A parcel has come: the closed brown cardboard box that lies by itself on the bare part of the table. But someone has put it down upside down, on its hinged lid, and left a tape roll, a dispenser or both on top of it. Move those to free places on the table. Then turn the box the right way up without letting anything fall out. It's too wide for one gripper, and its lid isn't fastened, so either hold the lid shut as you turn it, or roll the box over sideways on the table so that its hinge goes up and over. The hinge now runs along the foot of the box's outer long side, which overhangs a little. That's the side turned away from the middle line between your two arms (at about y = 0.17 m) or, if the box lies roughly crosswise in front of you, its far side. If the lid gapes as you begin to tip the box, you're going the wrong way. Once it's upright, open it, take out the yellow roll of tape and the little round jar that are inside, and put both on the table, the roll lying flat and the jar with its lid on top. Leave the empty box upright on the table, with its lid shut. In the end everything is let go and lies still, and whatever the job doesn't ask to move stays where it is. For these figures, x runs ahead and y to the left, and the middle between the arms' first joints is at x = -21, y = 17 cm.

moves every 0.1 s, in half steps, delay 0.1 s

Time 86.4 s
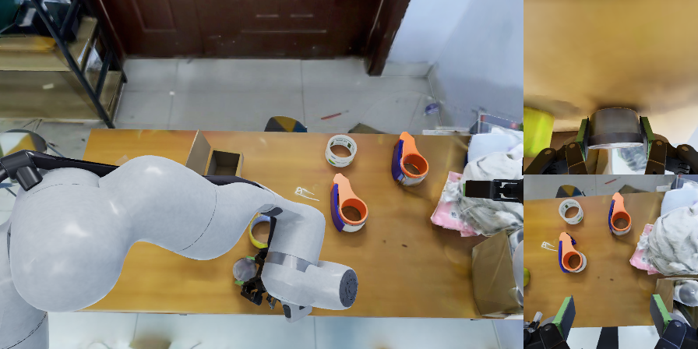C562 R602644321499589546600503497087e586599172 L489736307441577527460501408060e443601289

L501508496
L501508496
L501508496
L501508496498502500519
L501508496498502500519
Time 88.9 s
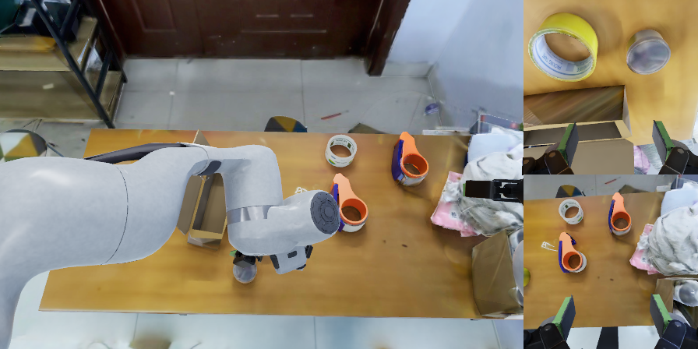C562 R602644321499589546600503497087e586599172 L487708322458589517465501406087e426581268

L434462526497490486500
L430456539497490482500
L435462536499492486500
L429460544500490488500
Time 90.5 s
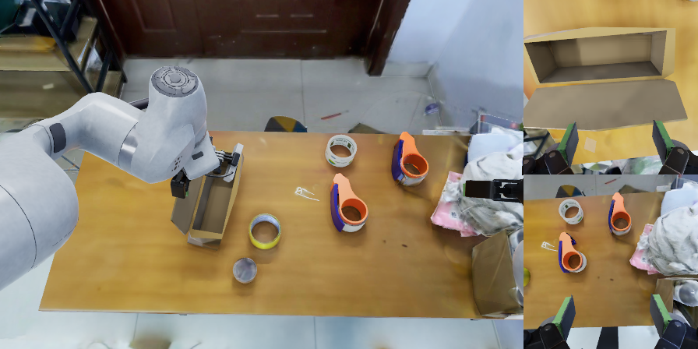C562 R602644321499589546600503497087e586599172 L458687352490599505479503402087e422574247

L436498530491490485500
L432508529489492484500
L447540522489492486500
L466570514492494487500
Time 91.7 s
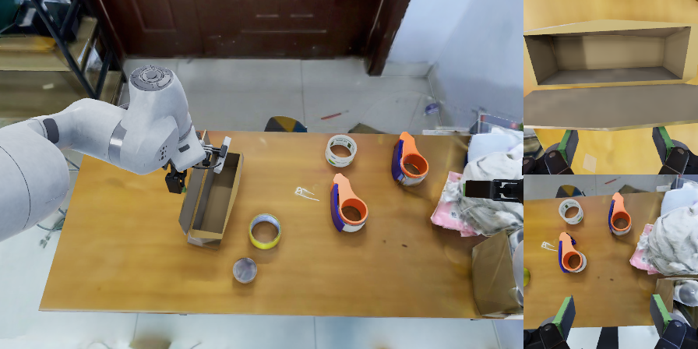C562 R602644321499589546600503497087e586599172 L457698357499600501482501402087e417576258

L574532493498494498500
L560536495496494499500
L556546496495494497500
L551554499495494497500
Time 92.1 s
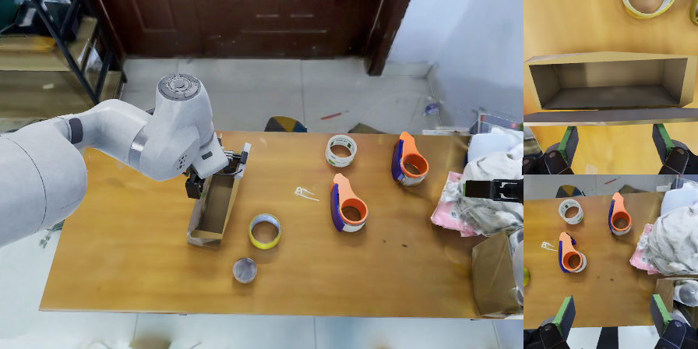C562 R602644321499589546600503497087e586599172 L467700355498600502482502402087e418576261

L545560500496494499500
L540564499496494499500
L529548501496494499500
L521544502495494497500
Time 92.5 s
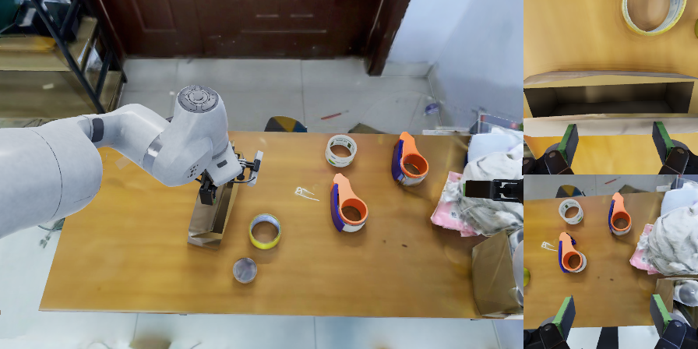C562 R602644321499589546600503497087e586599172 L473707354498600502482501402087e417579267

L513540506498494498500
L507532507498494498500
L507530505498494500500
L505530503498494500500
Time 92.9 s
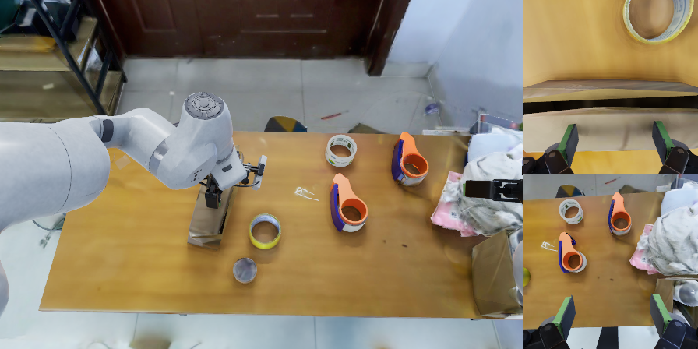C562 R602644321499589546600503497087e586599172 L475712354499600501482501402087e417581272

L503524504498494500500
L503524504498494500500
L503526504498494500500
L503524504498494500500
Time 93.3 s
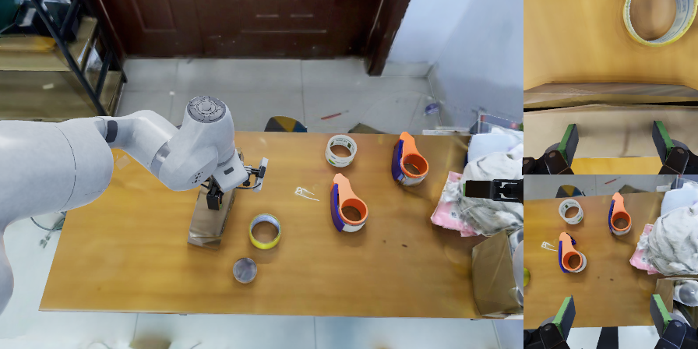C562 R602644321499589546600503497087e586599172 L476714354499600501482501402087e417582274

L503526504498494498500
L503528504498492498500
L501526504500492500500
L501522504498494500500
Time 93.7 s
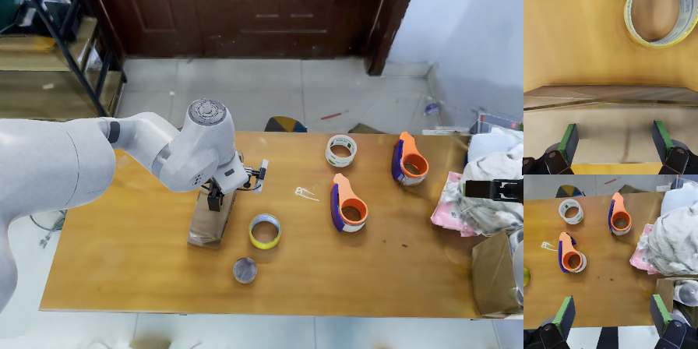C562 R602644321499589546600503497087e586599172 L476716354499600501482501402087e417583276

L502516502498494500500
L500512502498494500500
L500512502498494500500
L500512502498494500500
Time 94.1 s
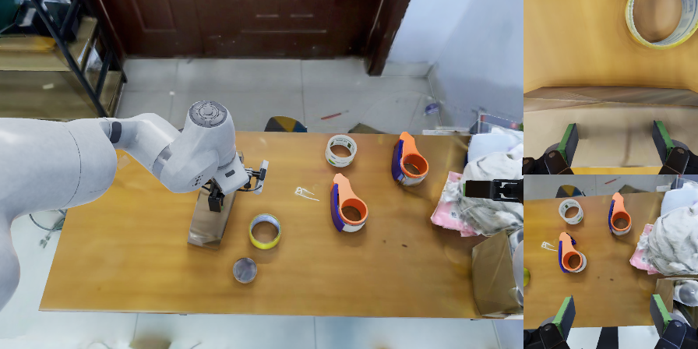C562 R602644321499589546600503497087e586599172 L476717354499600501482501402087e417583276

L500512502
L500512500
L500512500
L500486498
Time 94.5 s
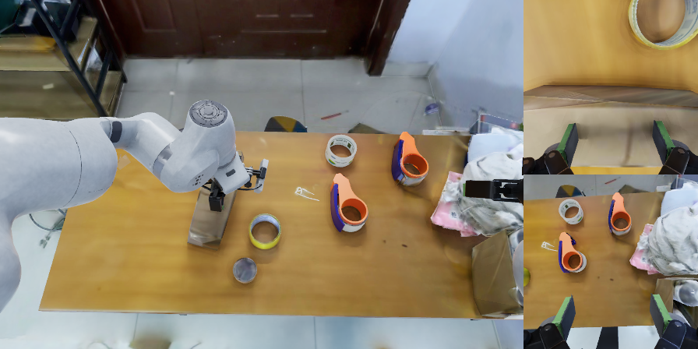C562 R602644321499589546600503497087e586599172 L476717354499600501484501401087e417583277

L500460498
L500422498
L499388494
L494370491
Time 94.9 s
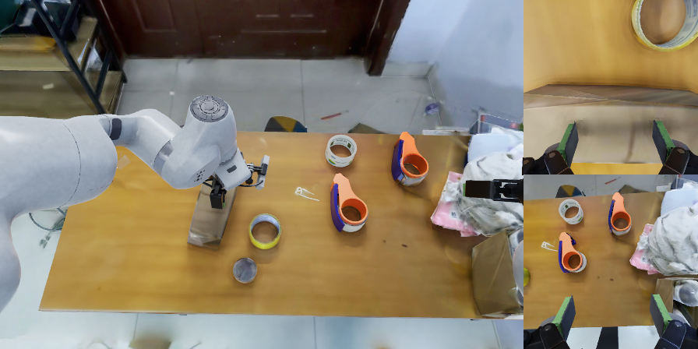C562 R602644321499589546600503497087e586599172 L477714356500600501485500401087e417583275

L487366486
L485384482
L484404479
L486438478
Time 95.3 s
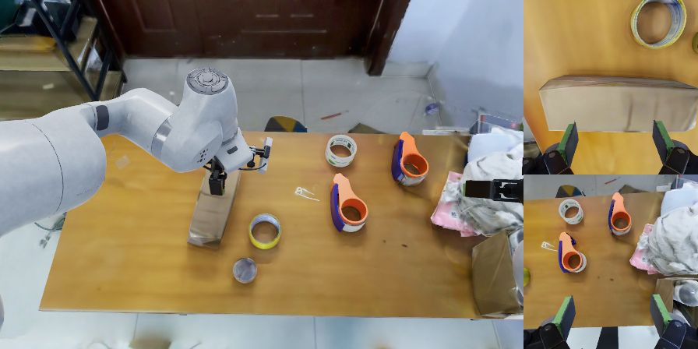C562 R602644321499589546600503497087e586599172 L478697357499600501486501401087e418579266

L486464480
L489482482
L491488481
L491490485
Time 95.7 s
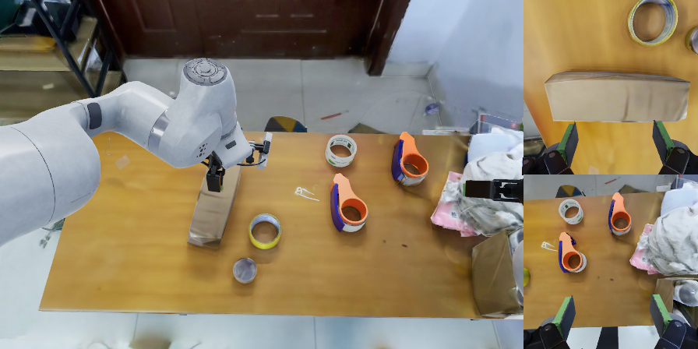C562 R602644321499589546600503497087e586599172 L477692356499600501485501401087e419577262

L492490489
L494494491
L497498492
L497502494
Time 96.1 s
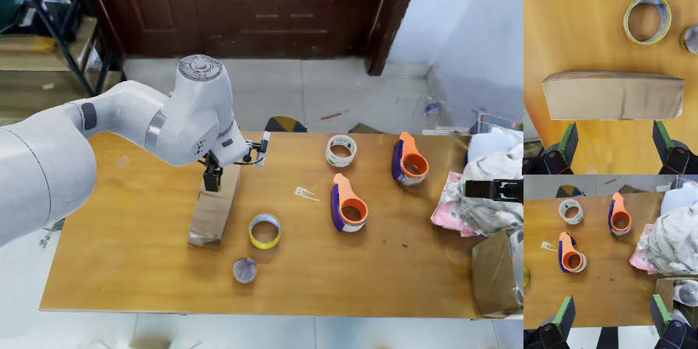C562 R602644321499589546600503497087e586599172 L477691355499600500485500401087e419577261

L497504496
hold
hold
hold
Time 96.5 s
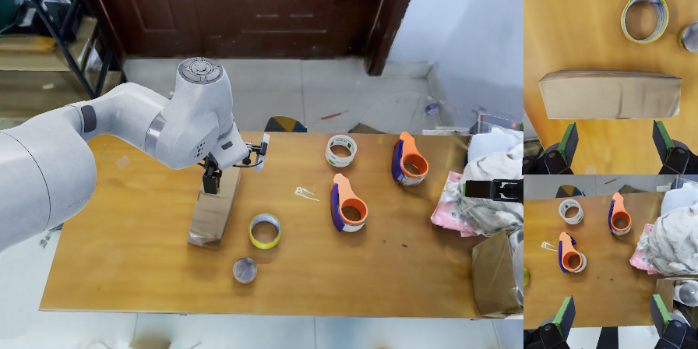C562 R602644321499589546600503497087e586599172 L476691354499600500485499401087e419576260

L501500504
L501500504
L501500504
hold
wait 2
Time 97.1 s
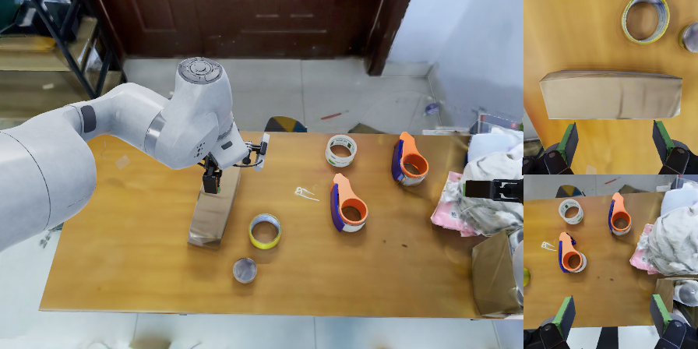C562 R602644321499589546600503497087e586599172 L476691354499600500485500401087e419576260

hold
hold
hold
hold
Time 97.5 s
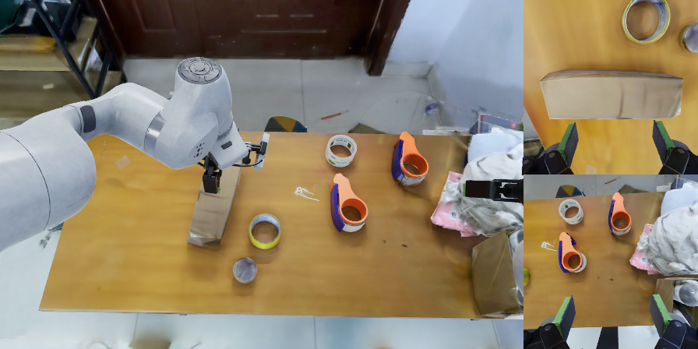C562 R602644321499589546600503497087e586599172 L476691354499600500485500401087e419576260

hold
hold
hold
hold
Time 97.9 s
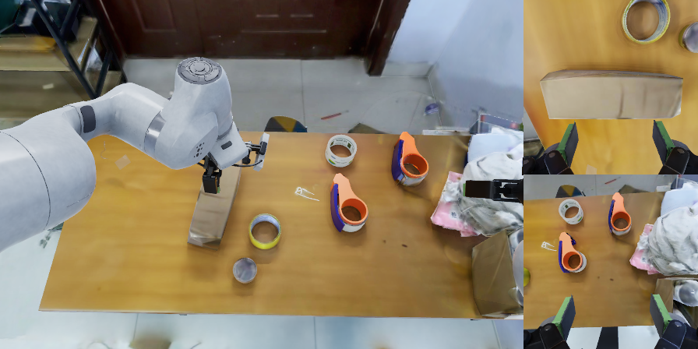C562 R602644321499589546600503497087e586599172 L476691354499600500485500401087e419576260

hold
hold
hold
hold
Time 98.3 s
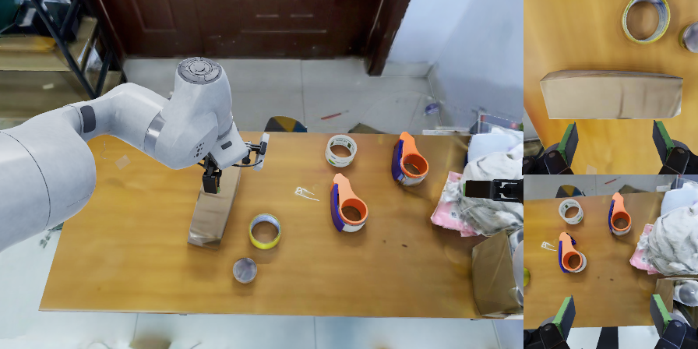C562 R602644321499589546600503497087e586599172 L476691354499600500485500401087e419576260

done
